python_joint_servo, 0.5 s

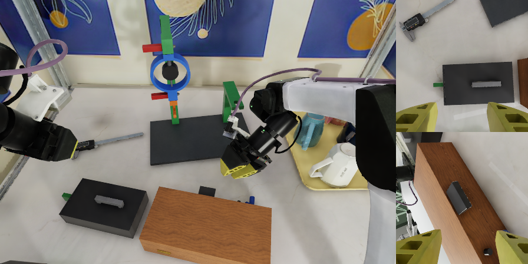R joints 22 116 86 -70 -48 -14, 275 -63 101, -39 64 -66, 34 -56 -75, 45. L joints -2 59 71 -74 5 10, 225 283 242, 45 -10 -89, -22 -97 0, 42. Camera -81 -9 606, 70 4 -71, 5 -100 -1
right.servo_j([0.377, 2.030, 1.502, -1.215, -0.832, -0.239])
right.gripper.move(0.045)
left.servo_j([-0.038, 1.026, 1.239, -1.291, 0.088, 0.172])
left.gripper.move(0.042)

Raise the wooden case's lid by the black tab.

right.servo_j([0.437, 2.089, 1.501, -1.174, -0.893, -0.247])
right.gripper.move(0.046)
